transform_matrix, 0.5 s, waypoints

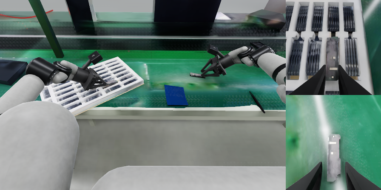R 645 -250 27, 17 68 -72, 97 -24 0, 34. L 538 234 49, 42 -58 -70, -81 -58 0, 18. Base. Camera 64 59 457, 70 0 -72, 0 -100 1
right matrix: 0.172 0.971 0.168 0.645 0.695 -0.240 0.677 -0.250 0.698 0.000 -0.716 0.027; gripper: 0.034
left matrix: 0.403 -0.815 0.417 0.538 -0.567 -0.580 -0.585 0.234 0.718 -0.001 -0.696 0.049; gripper: 0.018
base: 0.000 0.000 0.000

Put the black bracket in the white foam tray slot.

right matrix: 0.173 0.970 0.169 0.646 0.695 -0.242 0.677 -0.249 0.698 0.000 -0.716 0.019; gripper: 0.035
left matrix: 0.405 -0.814 0.415 0.537 -0.569 -0.580 -0.582 0.235 0.715 0.000 -0.699 0.041; gripper: 0.014
